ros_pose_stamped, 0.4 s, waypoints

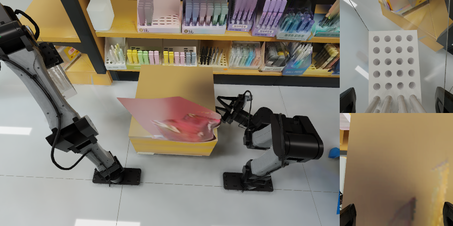R 288 -145 164, 54 84 3, 6 -1 -100, 84. L 269 479 388, 47 35 -81, 61 -79 1, 76. Camera -166 40 857, 50 3 -87, 5 -100 0
right_pose: {position: {x: 0.2880, y: -0.1451, z: 0.1641}, orientation: {x: -0.674, y: 0.180, z: -0.222, w: 0.681}}
right_gripper: {position: 0.0837}
left_pose: {position: {x: 0.2692, y: 0.4791, z: 0.3876}, orientation: {x: -0.900, y: -0.307, z: -0.294, w: 0.094}}
left_gripper: {position: 0.0758}

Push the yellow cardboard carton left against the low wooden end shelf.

right_pose: {position: {x: 0.2880, y: -0.1451, z: 0.1641}, orientation: {x: -0.674, y: 0.180, z: -0.222, w: 0.682}}
right_gripper: {position: 0.0840}
left_pose: {position: {x: 0.2625, y: 0.4768, z: 0.3935}, orientation: {x: -0.898, y: -0.308, z: -0.296, w: 0.104}}
left_gripper: {position: 0.0646}
